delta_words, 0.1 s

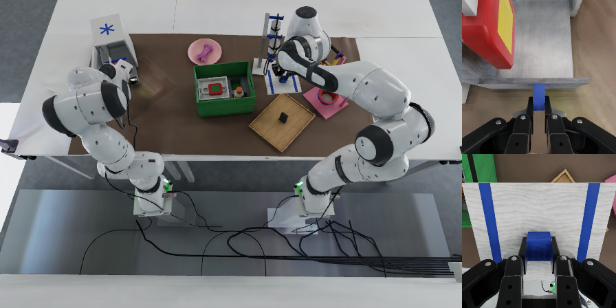R 247 941 728, -2 100 0, 99 2 10, 27. L -543 1130 826, -14 88 46, 95 0 31, 13. Camera 1193, 1 93 36, 100 -1 0

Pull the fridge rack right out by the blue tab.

R right 10 up 3 away 3 tipaway 1 ccw 1 tipright 1 close 27 L right 4 near 10 ccw 1 tipright 1 close 1
